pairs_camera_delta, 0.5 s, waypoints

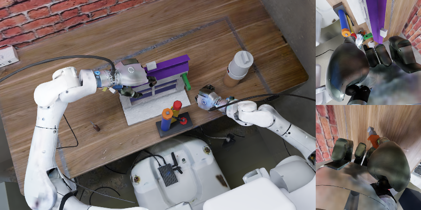R 232 -45 1377, 11 -10 99, 95 30 -8, 9, tips 44 -151 235, 44 -168 235, 32 -140 150, 53 -143 142, 67 -149 120. L -46 -54 1020, 29 34 89, 73 -69 3, 35, tips -9 144 239, -8 191 237, 4 149 142, 22 153 132, 41 163 118. Camera 1357, 0 -30 -95

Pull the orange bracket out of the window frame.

R: position x=+7 y=+6 z=+24 rotation rx=-0.7 ry=+0.8 rz=+1.3 grip=-9 thumb thumb_x=+0 thumb_y=+0 thumb_z=+0 index index_x=+0 index_y=+0 index_z=+0 middle middle_x=+0 middle_y=+0 middle_z=+0 | L: position x=+61 y=-2 z=+27 rotation rx=+6.1 ry=-5.5 rz=+7.4 grip=-1 middle middle_x=+0 middle_y=+0 middle_z=+0 ring ring_x=+0 ring_y=+0 ring_z=+0
